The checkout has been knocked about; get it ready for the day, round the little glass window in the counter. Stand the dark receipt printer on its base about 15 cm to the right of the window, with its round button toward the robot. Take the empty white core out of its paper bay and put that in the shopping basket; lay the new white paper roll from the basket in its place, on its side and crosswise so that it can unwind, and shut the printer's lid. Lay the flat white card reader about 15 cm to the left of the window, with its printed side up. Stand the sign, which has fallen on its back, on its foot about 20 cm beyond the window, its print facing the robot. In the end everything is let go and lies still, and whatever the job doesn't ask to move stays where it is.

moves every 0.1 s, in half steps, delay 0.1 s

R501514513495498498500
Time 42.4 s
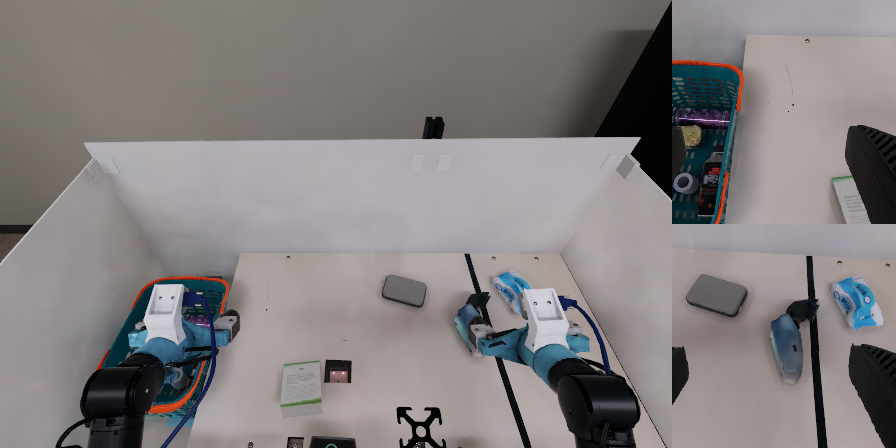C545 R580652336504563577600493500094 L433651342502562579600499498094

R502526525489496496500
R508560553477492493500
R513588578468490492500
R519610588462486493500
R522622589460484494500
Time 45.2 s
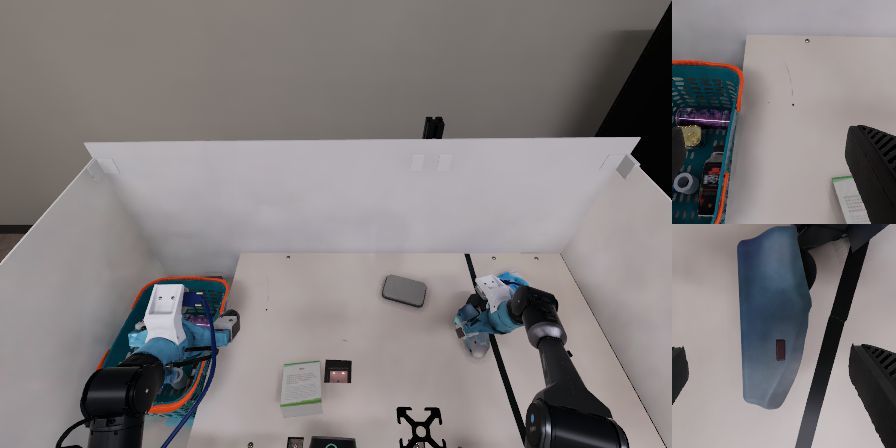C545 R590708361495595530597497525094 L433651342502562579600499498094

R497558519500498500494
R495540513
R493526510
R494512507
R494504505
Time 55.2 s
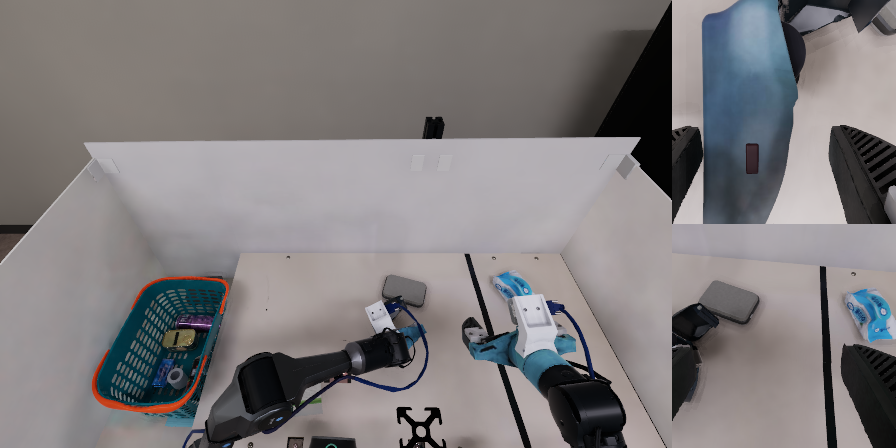C545 R576656338500559581600494505085 L534717358515587548590469530065

L491506504499498503460
L495504502499498503460
L495504502499498503460
L495502502499500503460
L495502502
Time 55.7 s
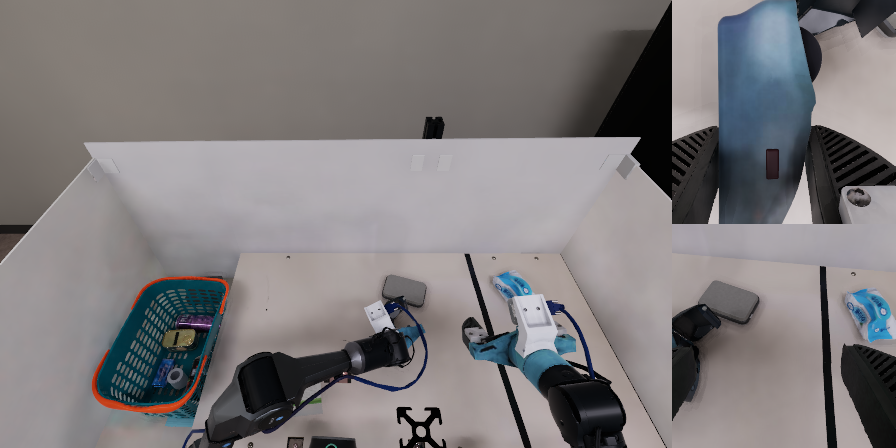C545 R576656338500559581600494505085 L533717358514587547590469530045

L495502502
L496502502
L496502502
hold
L497484499
L498466495
L483436501500498500490
L473406508504496498490
R488512503494498505500 L452396535507498497490
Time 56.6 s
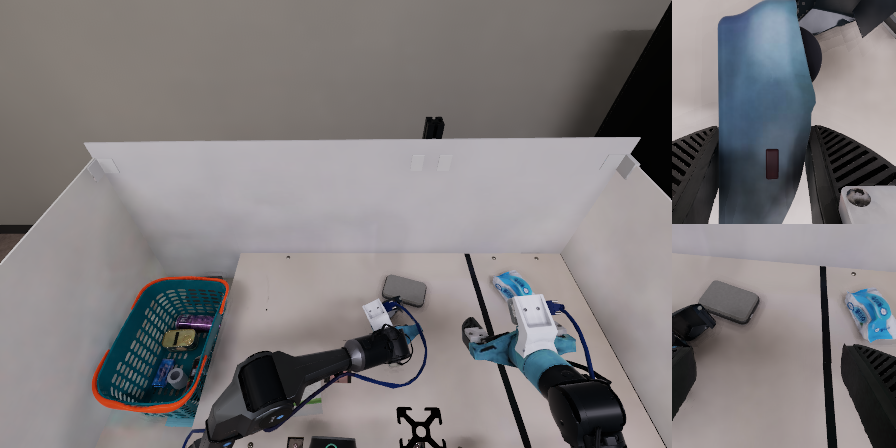C545 R576656338500559581600494505085 L529716358508589546591475532045

R477524508489494509500 L435394562511498495490
R451552517476488520500 L414406578514498496490
R427574524466482526500 L399422582513498501490
R409588523456480533500 L385436571511502506490
R403594517453480536500 L378444561510506509490
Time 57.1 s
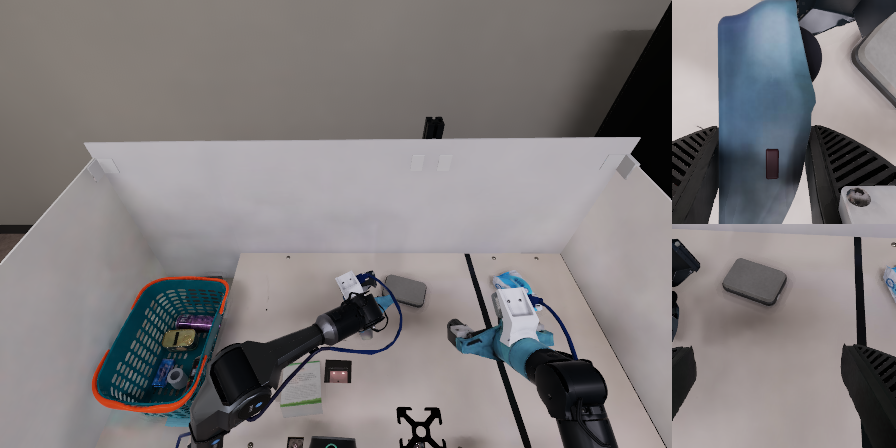C545 R568665342488570571599506510085 L511704372502588548591479536045

R398590506451480537500 L375452545509512511490
R394588499449480538500 L376458536508516512490
R391582492449480538493 L377470518503524516490
R392578484449482538493 L377482504499532518490
R392572478447482539468 L380494486496538521490
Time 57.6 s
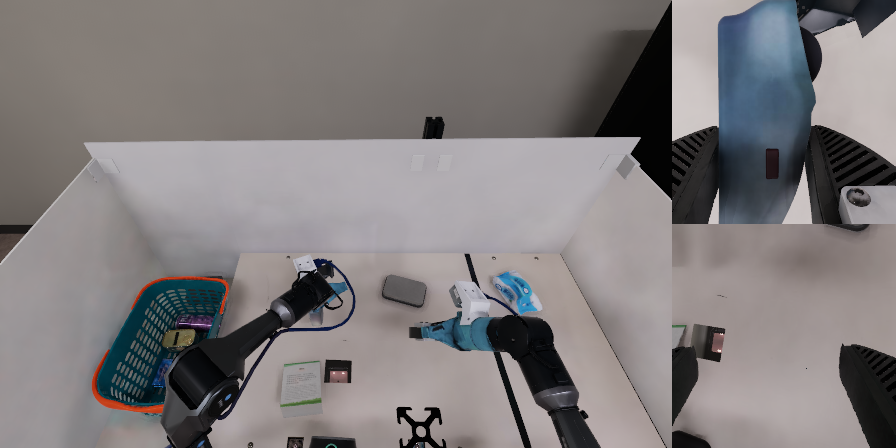C545 R548683345461583540592537512081 L479703380491589545595494530045

R392564474450484540472 L382504476495544522490
R390558470448484541470 L383508473495544522490
R391554467448486541484 L384508475496544521490
R391550466448486541492 L387502482501536522490
R392546463448488541500 L390496488503532523490
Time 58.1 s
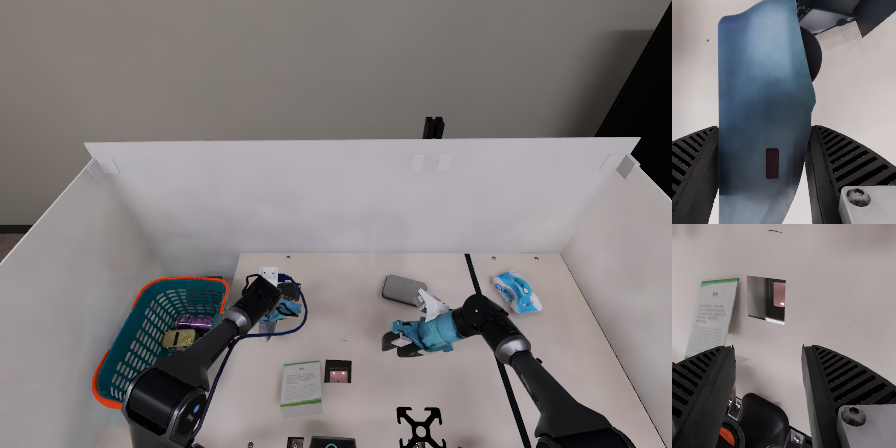C545 R527698342436577507577564499038 L448709373484592535599516504045

R388544460448490541500 L422486497509522525490
R387542458446492541500 L450478505513518529490
R388542456448494541500 L486472513517512529490
R390540455450494540500 L513470514518508531490
R410528461462494532500 L527472512518506531490
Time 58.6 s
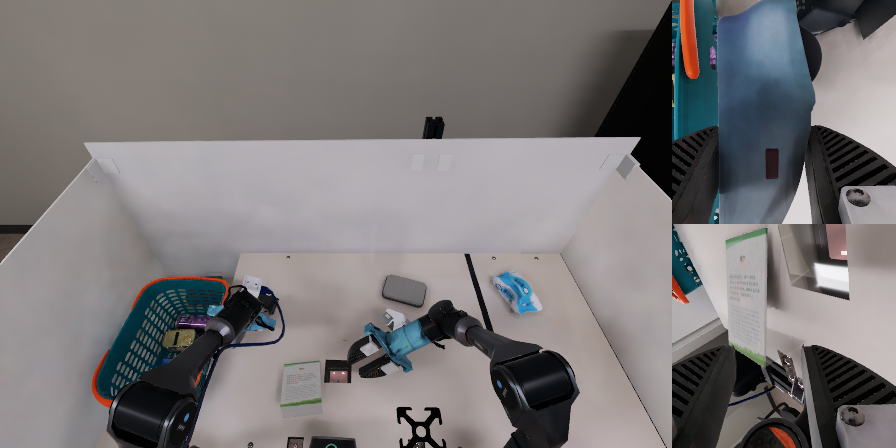C545 R505711337419556481559576472037 L433711370470588536593535492045

R433516467472496526500 L527476507516502532490
R461498476486496517500 L525482506515502533490
R478486479492494512500 L521482504513502534490
R487480482498494510500 L515482504511500526490
R492480482498492510500 L512482503509500520490
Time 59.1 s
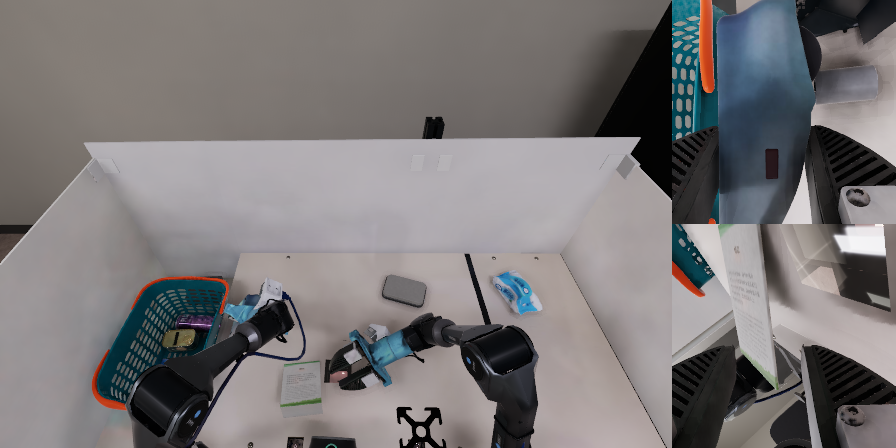C545 R496716334414545475551576460037 L437709371452576543582556492045

R493480484498492510500 L508484503508500512490
R492482482497492508500 L505484502507502506490
R494484487499494507500 L506484504505502502490
R495490494 L506484504
R497494499 L505484502505502502490
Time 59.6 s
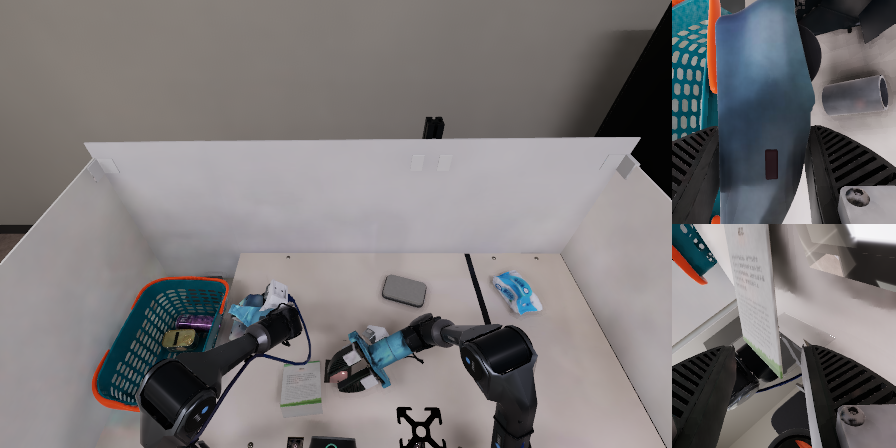C545 R495715332413541472549577460037 L438709370447573544579561493044

L506486504
L504488505
L503490503
L501492502
L501494502
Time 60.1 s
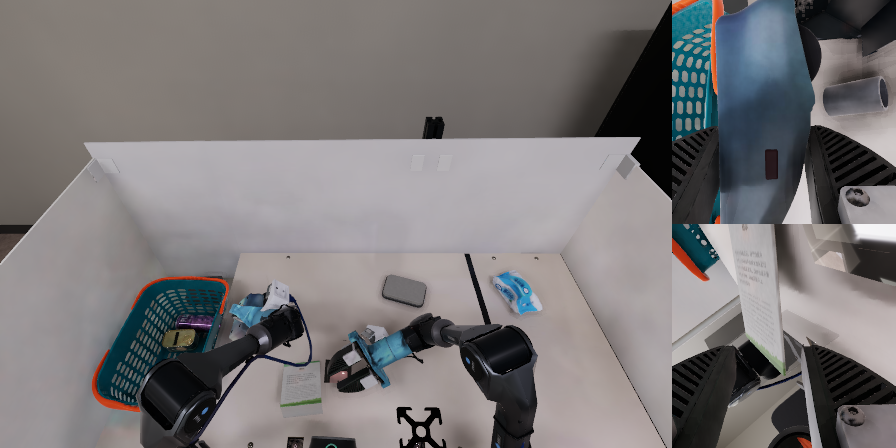C545 R495714332413540472549578461037 L438708371447572545578562493044

L501494502
L501496502
hold
hold
hold
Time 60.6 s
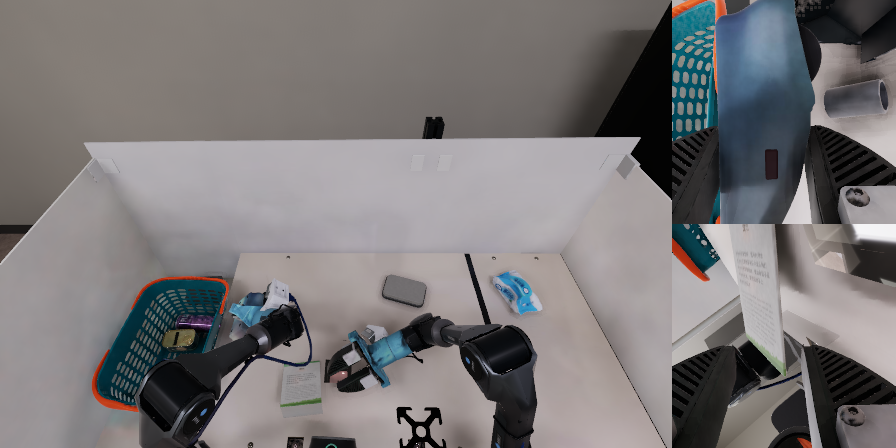C545 R495714332413540472549578461037 L438707371447571546578562494044

hold
R489504496
R480508494
R460518489501502502500
R445528489502504504500
R441532491
R446532491
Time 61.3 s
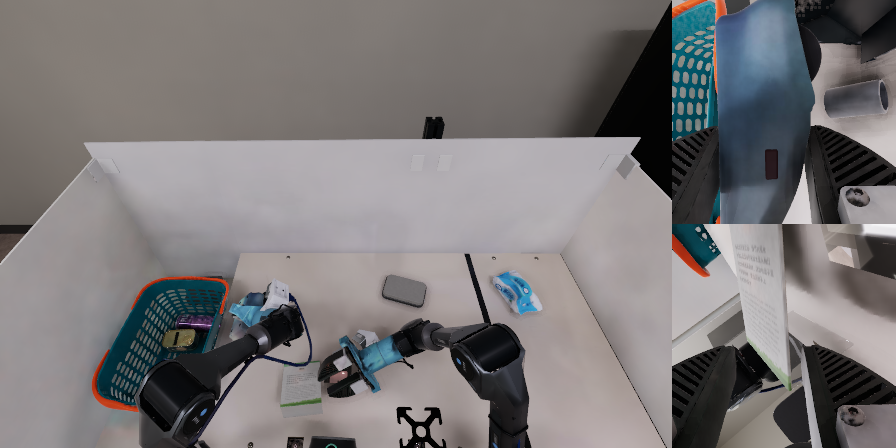C545 R486717329412537471547579460037 L438707371447571546578562494044

R461524496
R471518500
R486512504
R494510507
R501506506501502497489
